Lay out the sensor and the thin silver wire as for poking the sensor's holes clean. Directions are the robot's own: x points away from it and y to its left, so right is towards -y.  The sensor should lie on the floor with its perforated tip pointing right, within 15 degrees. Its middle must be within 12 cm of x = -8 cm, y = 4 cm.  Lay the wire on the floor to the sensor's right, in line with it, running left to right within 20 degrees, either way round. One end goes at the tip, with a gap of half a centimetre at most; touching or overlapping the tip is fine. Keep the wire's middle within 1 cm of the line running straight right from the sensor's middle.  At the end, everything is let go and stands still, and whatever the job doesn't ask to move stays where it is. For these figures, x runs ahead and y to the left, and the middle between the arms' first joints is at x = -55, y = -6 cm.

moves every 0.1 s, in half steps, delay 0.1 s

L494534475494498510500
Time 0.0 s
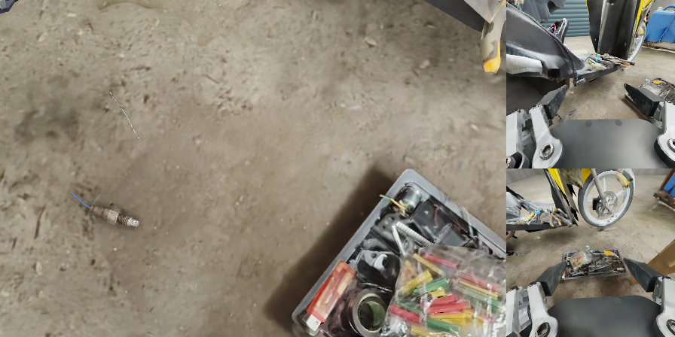C580 R542598203554559560575499434102e436552093 L465602312587531539541499409102e317571244

L491566451490496520500
L489586431482494529500
L489590427479492537500e517514504
L492586426476492542500e533530511
L494582423475494543500
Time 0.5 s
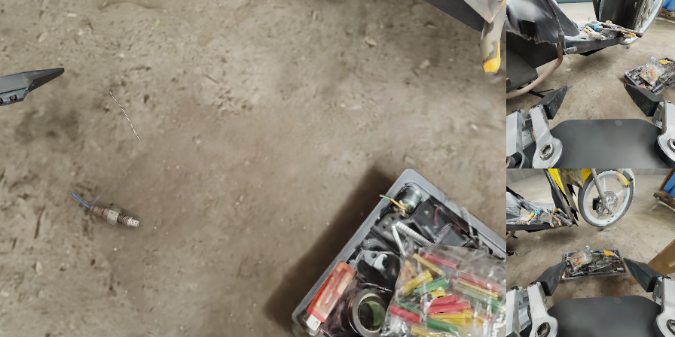C580 R542598203554559560575499434102e436552093 L460622300573557538547498412102e320573244

L497580427476492542500
L497584427476494542500
L485598431481496545500e581534675
L481602426482498543500e590534605
L489576446489500529500
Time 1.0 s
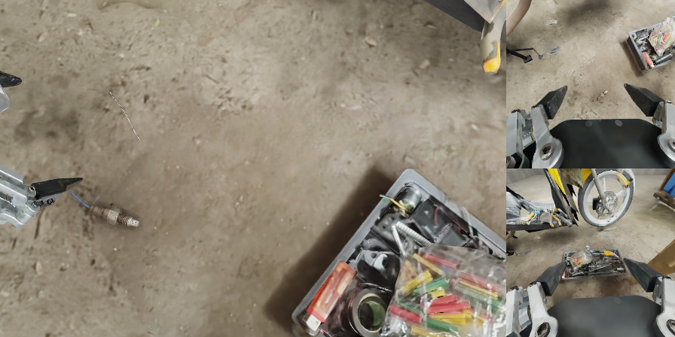C580 R542598203554559560575499434102e436552093 L458643282545585527555497417102e333582269

L496554465495498516500
L497530479497498508500e521508511
L498512492e509500523
L501500506
hold
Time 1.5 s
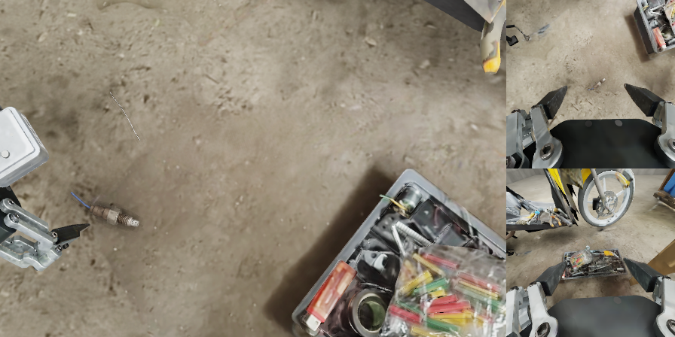C580 R542598203554559560575499434102e436552093 L457652275535591523556500417102e342585278

hold
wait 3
L502536494494528513460
L502570489488556523460
L505576510493568529460e638408746
L505570510497574534464e694374728
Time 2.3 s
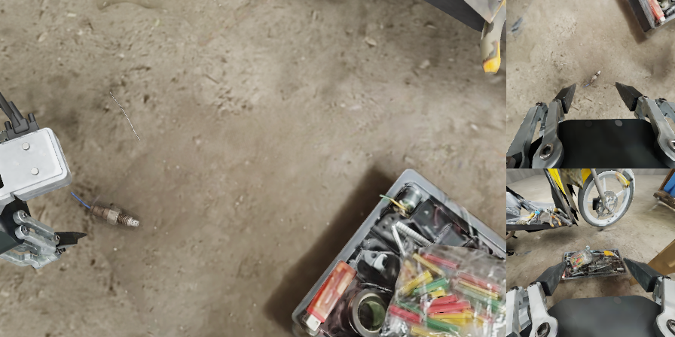C580 R542598203554559560575499434102e436552093 L456661271529595508534497406068e352579295

L508570514504578535476e739360668
L502578520509582539487e777344605
L500576526512570534500e745372544
L501568536513556527500e704404499
L503538547513526513500
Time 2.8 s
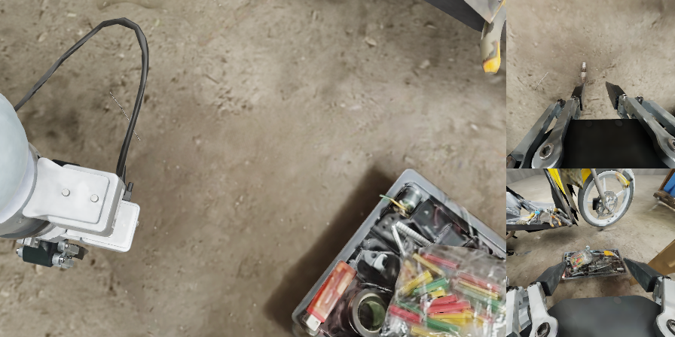C580 R542598203554559560575499434102e436552093 L457677267504600496476497403039e400553325

L499514521505506503500
L497504501
hold
hold
hold
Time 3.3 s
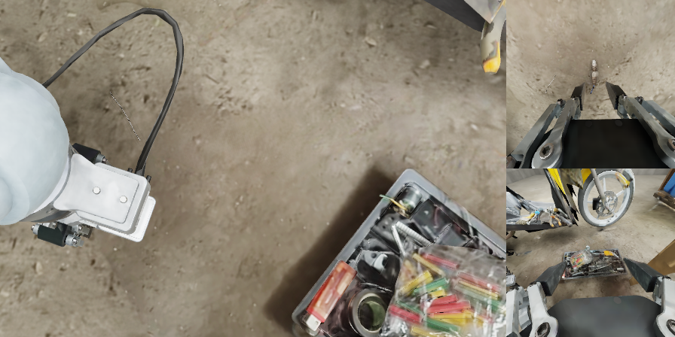C580 R542598203554559560575499434102e436552093 L458681271500600500469500405039e412548324

hold
L508522495
L518544495500502500500
L511548498e543506473
L502538504e543494477
L501518510
L502506508
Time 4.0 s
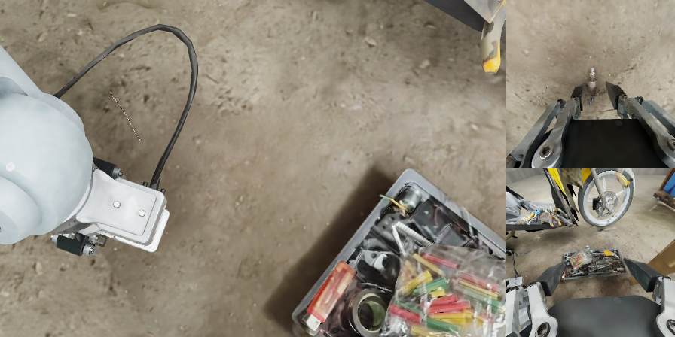C580 R542598203554559560575499434102e436552093 L460689270500600499468499405039e418549319

hold
hold
hold
L501498498500500500461
L500500500500500500461
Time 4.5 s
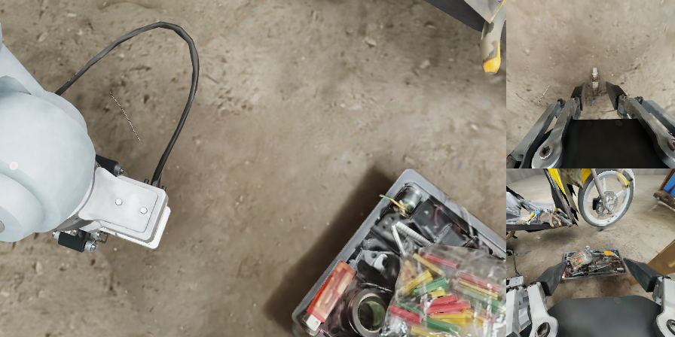C580 R542598203554559560575499434102e436552093 L460689271500600500469500405034e419549319

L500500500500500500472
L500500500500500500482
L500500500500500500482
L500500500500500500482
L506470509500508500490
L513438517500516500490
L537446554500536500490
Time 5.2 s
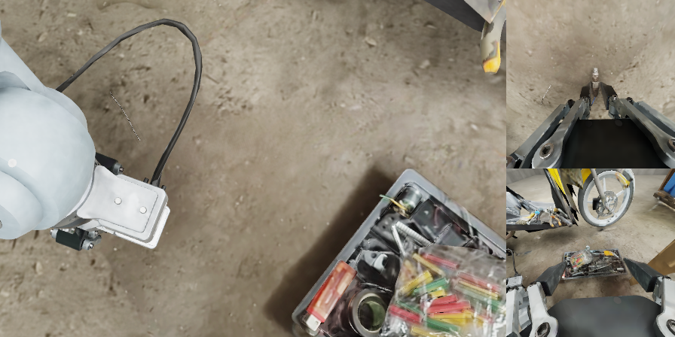C580 R542598203554559560575499434102e436552093 L460686272500600500465500406019e420546320

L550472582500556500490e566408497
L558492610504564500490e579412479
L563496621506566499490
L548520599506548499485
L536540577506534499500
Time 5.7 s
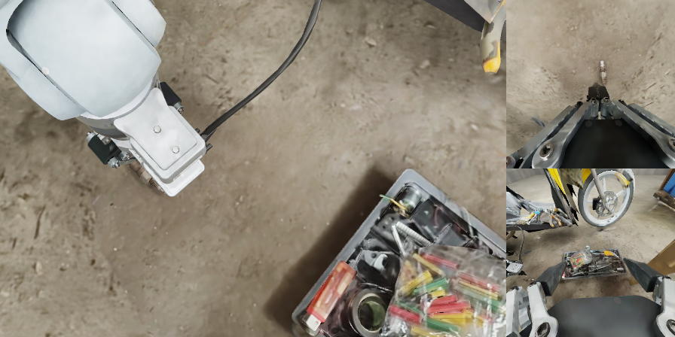C580 R542598203554559560575499434102e436552093 L473681290500600498424499435000e432529318

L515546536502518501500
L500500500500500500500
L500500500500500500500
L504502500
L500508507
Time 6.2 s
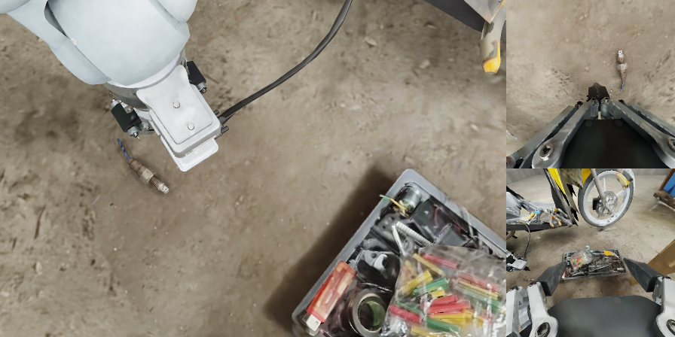C580 R542598203554559560575499434102e436552093 L477686296500600499417500444000e436531315

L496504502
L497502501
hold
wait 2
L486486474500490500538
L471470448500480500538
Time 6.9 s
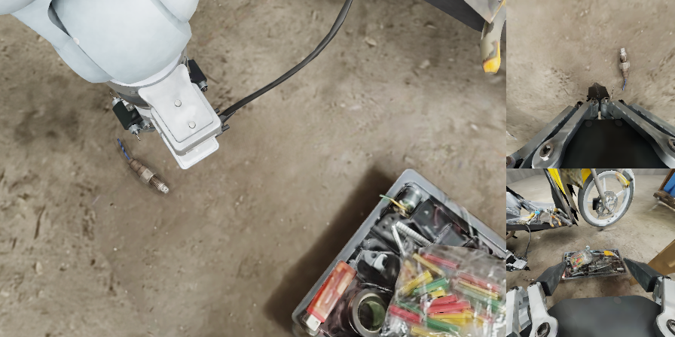C580 R542598203554559560575499434102e436552093 L476686296500600500418500443003e435532315

L462488422497466501531
L461516416497454501513
L469536445499472502500
L484540473499492502500
L504524500
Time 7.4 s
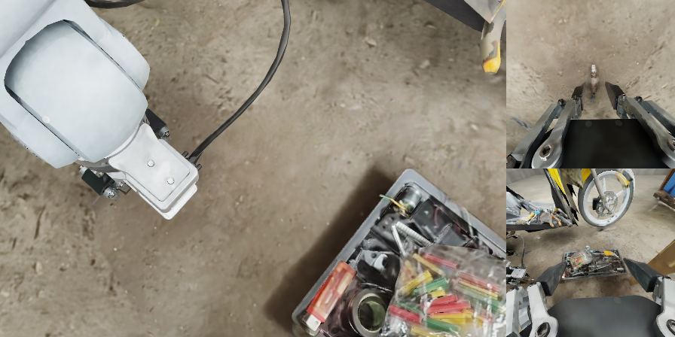C580 R542598203554559560575499434102e436552093 L468688283499600500435499424038e430537317

L505508503e510500492
L504500500e510492495
L503498502
L503498502
L504498500
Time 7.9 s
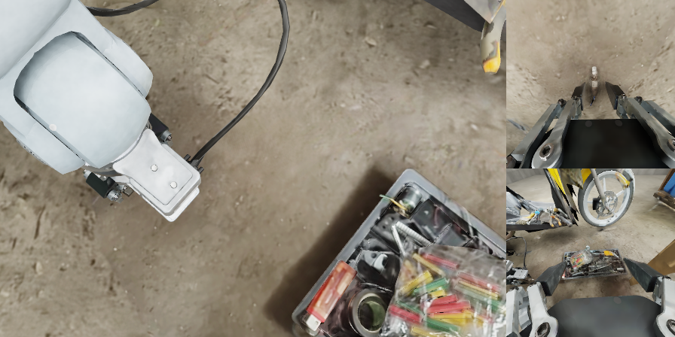C580 R542598203554559560575499434102e436552093 L469690283499600500435500424038e432539315

hold
hold
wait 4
L500500500500500500462
L499500502500500500462
L499500502500500500473
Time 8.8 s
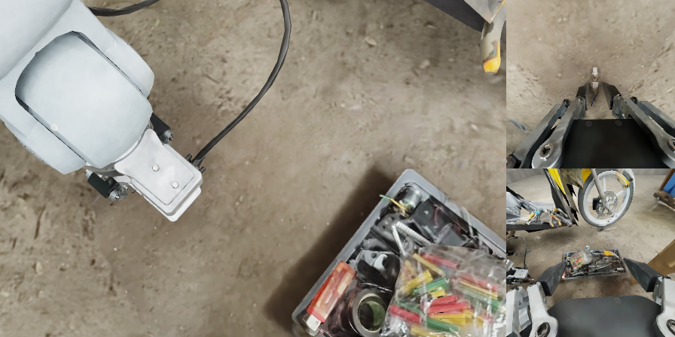C580 R542598203554559560575499434102e436552093 L469690283499600500435500424023e432538315

L500500500500500500482
L500500500500500500482
L500500500500500500482
L503472507500506500490
L508444514500510500490
L524450548500524500490
L536474575499538502490
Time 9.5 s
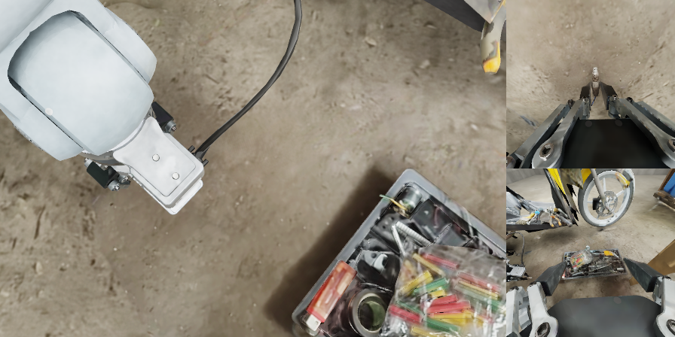C580 R542598203554559560575499434102e436552093 L471682286500600499428499430019e433533316

L532512577502532501490
L529538563504522498490
L508546529502512501490
L498538511
L501520503e487524501
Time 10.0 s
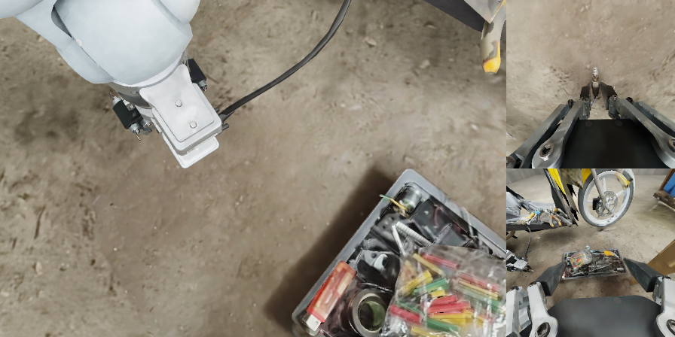C580 R542598203554559560575499434102e436552093 L477688297499600500417500444019e436532313

L497508501e486514508
hold
hold
hold
hold
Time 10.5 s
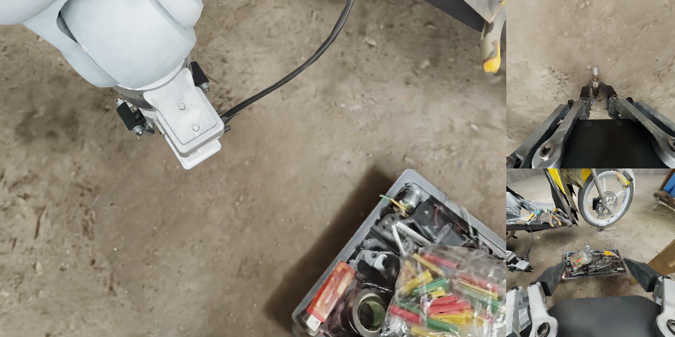C580 R542598203554559560575499434102e436552093 L477689297499600500417500444019e435534314

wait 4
L500500500500500500514
L500500500500500500512
L488474504500500500510
L479450508
L450458516498504499500e461460551
L423482517498506499500e449474551
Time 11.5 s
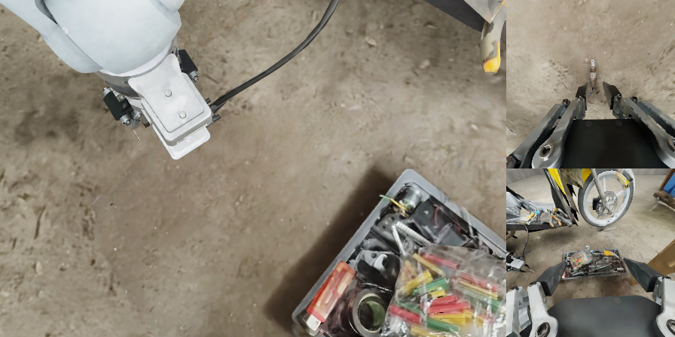C580 R542598203554559560575499434102e436552093 L474684300500600501417500445029e433530317

L418502514
L442502506499504502500
L473500502
L490500501
hold
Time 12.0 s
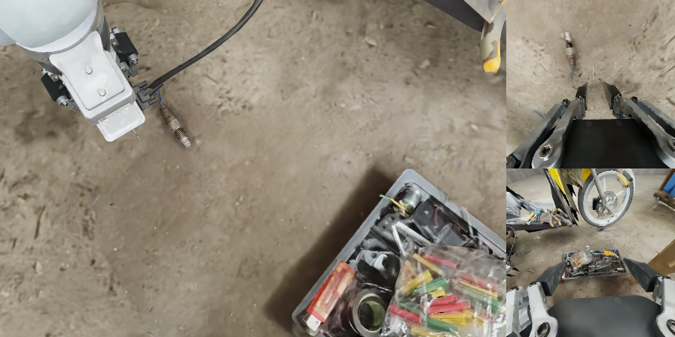C580 R542598203554559560575499434102e436552093 L460683303499600500416499446029e425528324

hold
hold
L510514492499504497481
L517528485498504499481
L511534486500502500486
L506530494
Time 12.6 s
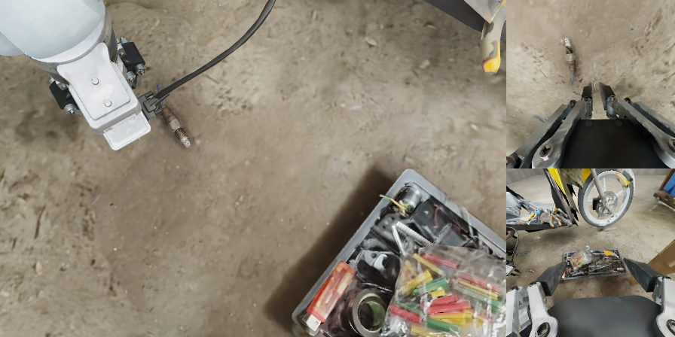C580 R542598203554559560575499434102e436552093 L462687301500600500414500448013e427530323

L503522499
L503514499
L503508499
L502506497
L502504497
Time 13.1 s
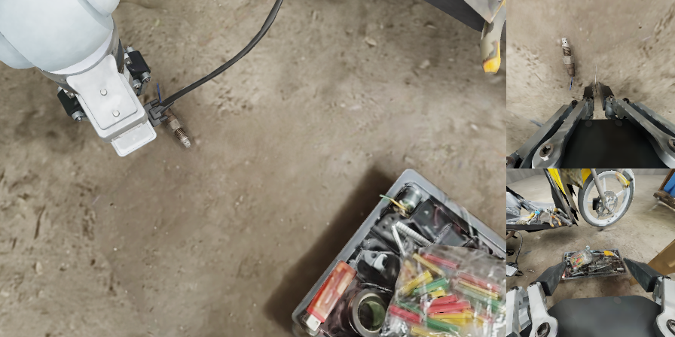C580 R542598203554559560575499434102e436552093 L462691301500600500415500448011e427534321

L502504497
L501502498
hold
hold
L500502496
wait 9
L501504498500502500489
L501506498500502500489
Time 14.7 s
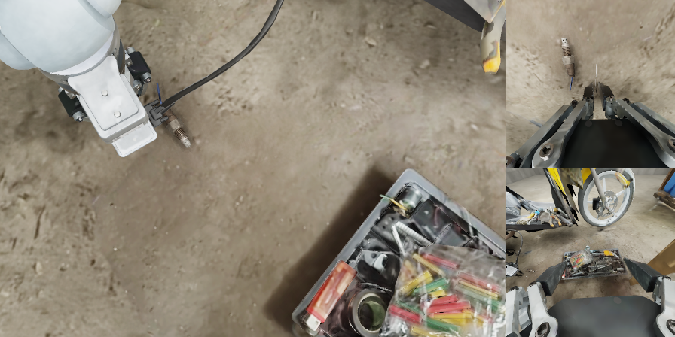C580 R542598203554559560575499434102e436552093 L462691301500600500414500448009e428534321

L501504498500500500495
hold
L501480498
L504458498
L525454483500496500500
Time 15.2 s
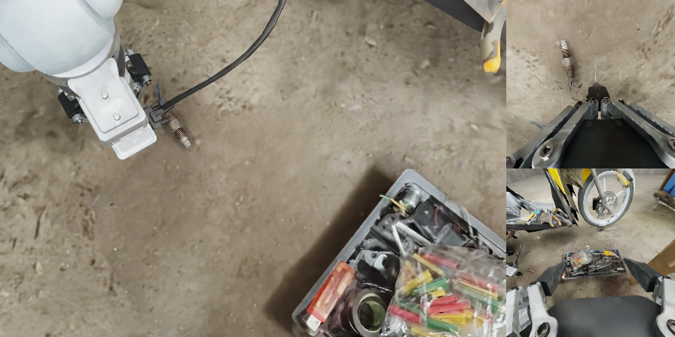C580 R542598203554559560575499434102e436552093 L462689300499600500414500449000e428533320

L545464467500494500500
L547480459
L540490466498498499500
L521498490
L507500497
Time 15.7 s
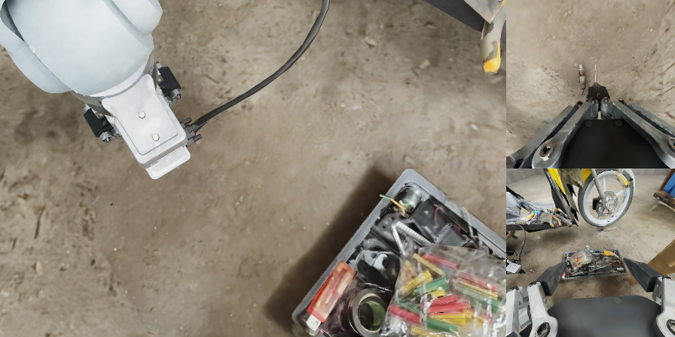C580 R542598203554559560575499434102e436552093 L472683294500600500416500446000e432530318

hold
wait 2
L528500478
L559500455
L582508441
L580520449501502498500
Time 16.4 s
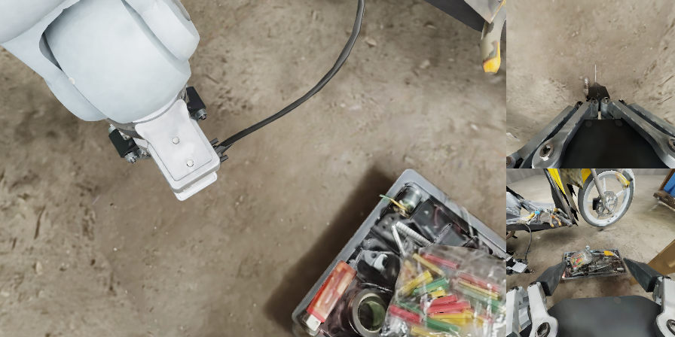C580 R542598203554559560575499434102e436552093 L481684286499600499416499446000e436533313

L544536478
L517542499e494550480
L495530518e483534501
L492512512
L498500511
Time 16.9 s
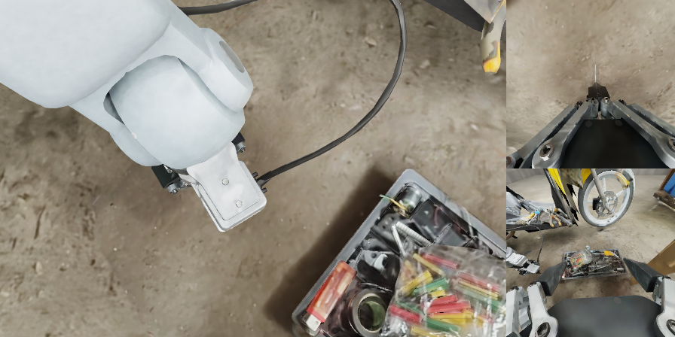C580 R542598203554559560575499434102e436552093 L486691283500600500415500447000e439541306

L496500510
L498500506
L500500504
hold
hold
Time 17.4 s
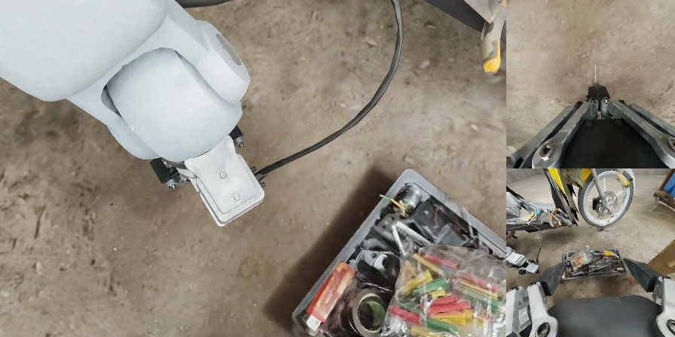C580 R542598203554559560575499434102e436552093 L485691284500600500416500446000e438541307

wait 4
L501494503500500500540
L501492503500500500540
L496468502500500500540
L493446500500500500533
L483424504500500500521
L473418504497502501511
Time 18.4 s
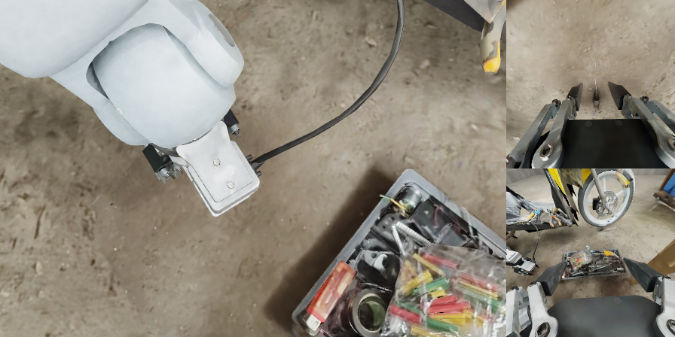C580 R542598203554559560575499434102e436552093 L484681287500600501416501446057e437534312

L470432502
L473450502
L483474494
L493490496
L499498494
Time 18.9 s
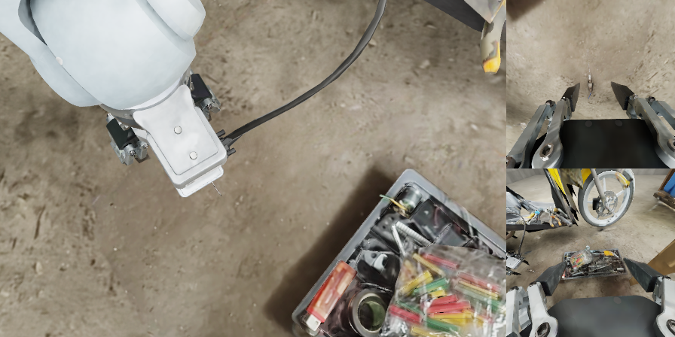C580 R542598203554559560575499434102e436552093 L479671288500600500415500447059e433524319

hold
hold
hold
hold
hold
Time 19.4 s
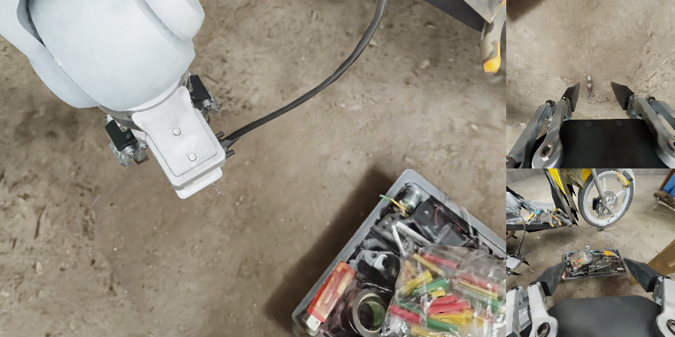C580 R542598203554559560575499434102e436552093 L479671288500600500415500447059e433524319

hold
hold
hold
hold
hold
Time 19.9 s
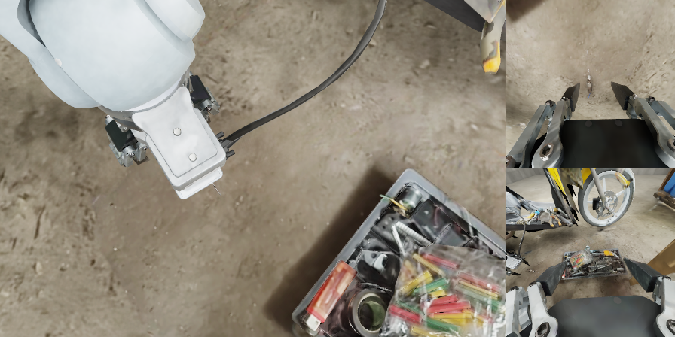C580 R542598203554559560575499434102e436552093 L479671288500600500415500447059e433524319

hold
hold
hold
hold
hold
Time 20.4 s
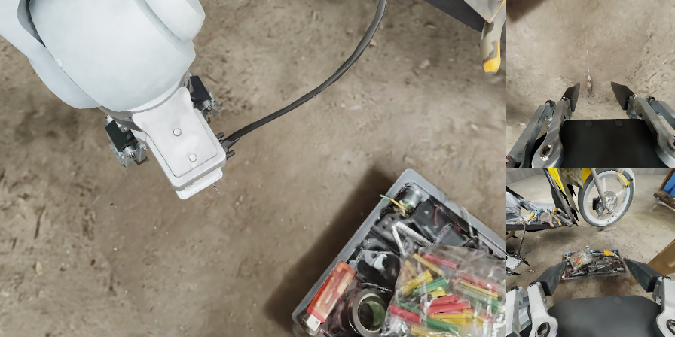C580 R542598203554559560575499434102e436552093 L479671288500600500415500447059e433524319

done
